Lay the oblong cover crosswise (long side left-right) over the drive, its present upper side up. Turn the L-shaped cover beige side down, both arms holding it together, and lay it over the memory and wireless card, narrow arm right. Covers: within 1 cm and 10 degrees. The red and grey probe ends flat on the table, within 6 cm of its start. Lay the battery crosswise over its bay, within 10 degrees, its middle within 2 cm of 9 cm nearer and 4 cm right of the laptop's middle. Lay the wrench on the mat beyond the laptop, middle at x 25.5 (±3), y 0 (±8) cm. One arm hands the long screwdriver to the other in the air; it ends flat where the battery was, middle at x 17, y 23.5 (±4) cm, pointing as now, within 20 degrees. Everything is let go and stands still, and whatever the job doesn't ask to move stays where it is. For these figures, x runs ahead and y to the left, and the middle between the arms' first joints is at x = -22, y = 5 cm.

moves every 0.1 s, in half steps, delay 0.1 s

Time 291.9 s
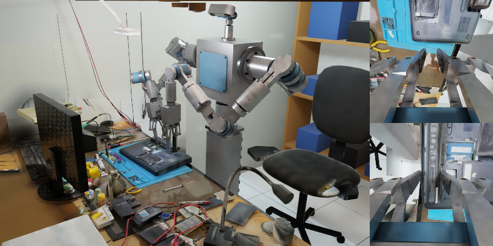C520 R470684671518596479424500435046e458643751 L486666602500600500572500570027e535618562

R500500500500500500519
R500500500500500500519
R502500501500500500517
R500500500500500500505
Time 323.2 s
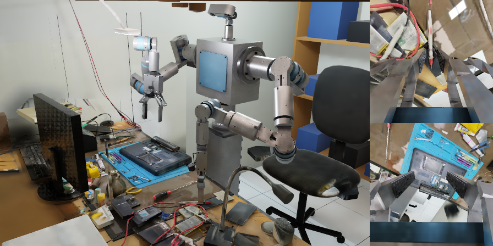C520 R463639631495599491412499547075e454614678 L517689539500600499505501600027e586617511

L500506500500498500500e500528520
L502508501
L502506501
L500504500
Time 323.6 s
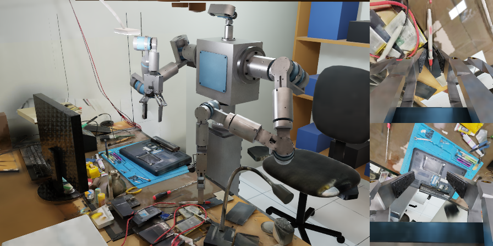C520 R463639631495599491412499547075e454614678 L517690539500600499505501600027e586621513

L500504500
L500506500500498500500e499516513
L500506500e498518514
L502506501
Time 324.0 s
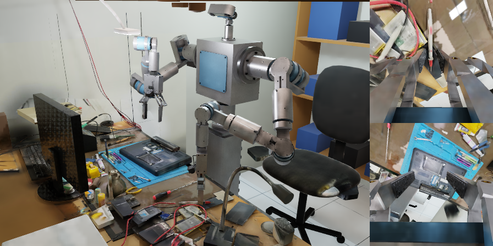C520 R463639631495599491412499547075e454614678 L517691539499600499504501600027e586622514

L502504501
L500504500
L500504500501498498500
L500504500
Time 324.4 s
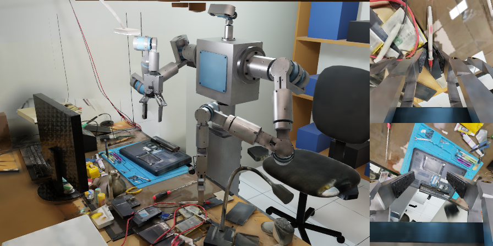C520 R463639631495599491412499547075e454614678 L517692539500600499503501600027e587623515

hold
Le501508507
Le501508507
hold
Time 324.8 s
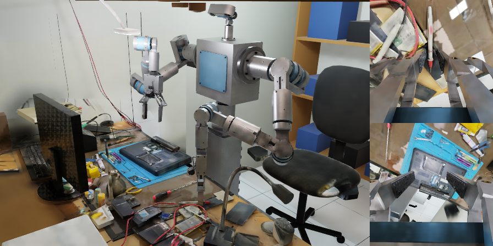C520 R463639631495599491412499547075e454614678 L517692539500600500503500600027e586624515

hold
L501500498500500500486
L500500500499500502486
L500500500500500500487
L501500498498500499494
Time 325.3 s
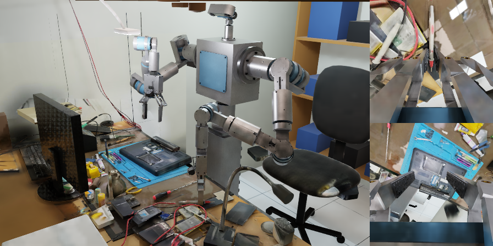C520 R463639631495599491412499547075e454614678 L517693539500600499503501600014e586624516

L500500500498500499494
L499500502500500500495
hold
hold
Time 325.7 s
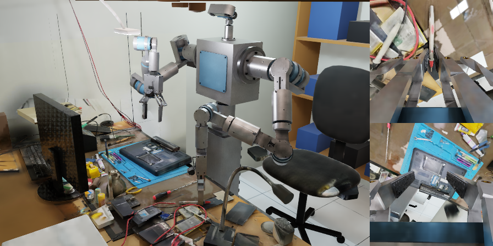C520 R463639631495599491412499547075e454614678 L517693539500600499503501600013e586624516

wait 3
L500478500
L501454498
L498470499
L500494500
hold
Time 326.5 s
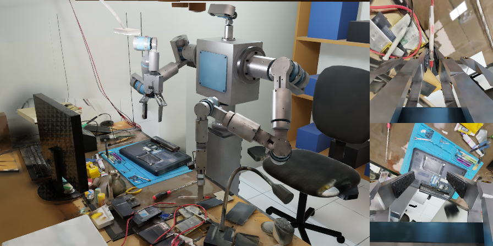C520 R463639631495599491412499547075e454614678 L517687538500600498503502600013e584623515

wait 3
L497500501500498500490e500500500
L497500503500492500490e496500500
L492502507502484501490e495500502
L487504509502476501490e488498501
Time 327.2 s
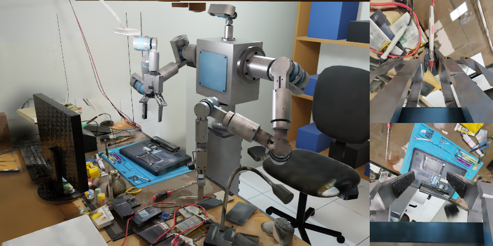C520 R463639631495599491412499547075e454614678 L517687539500600499498501600013e584623515

L486506511500470500490e483498503
L483506514500466500490e480498504
L482506516500464500490e479496504
L479506517500460500490e478496505
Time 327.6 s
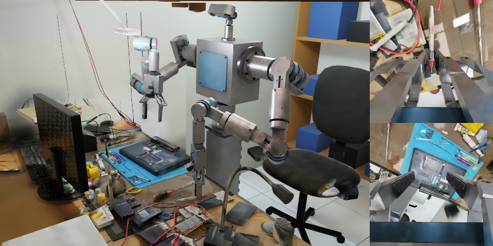C520 R463639631495599491412499547075e454614678 L514689542501600499473501596013e581622516

L479506517500458500490e478496505
L479506517500458500490e478494505
L479508517500458500490e478494505
L479506517500458500490e478494505
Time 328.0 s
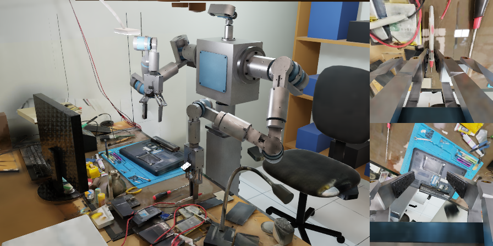C520 R463639631495599491412499547075e454614678 L510690545501600499443501582013e577621517

L480506515500462500490e478496505
L483504512500466500490e480496506
L486504511500470500490e482496505
L487504509498476499490e485496504
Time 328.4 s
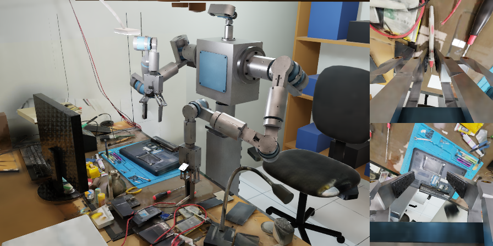C520 R463639631495599491412499547075e454614678 L506692548501600499422501562013e573621518

L490502507498482499490e488496503
L494500504500490500490e495498502
Le500500500
hold
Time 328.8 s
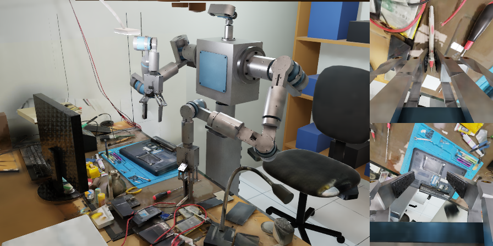C520 R463639631495599491412499547075e454614678 L505692550501600499415502553013e571620519

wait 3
L498502499
L498504499
L500504500e505530522
L500504500e506538529
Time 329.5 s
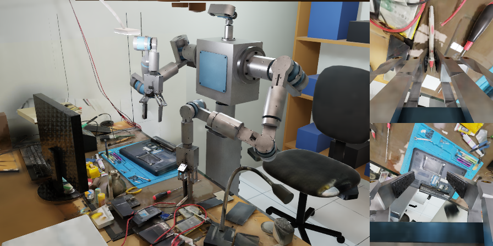C520 R463639631495599491412499547075e454614678 L504692550501600499415501553013e571621519

L502506501
L499506502
L500500500
L500500500
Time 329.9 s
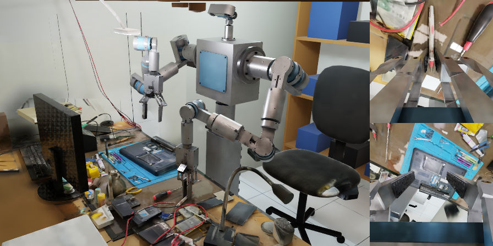C520 R463639631495599491412499547075e454614678 L504693550500600499415501553013e571625522

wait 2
L500500500500500500516
L500500500500500500516
L500500500500500500514
Le500520520
L500478500e495516522
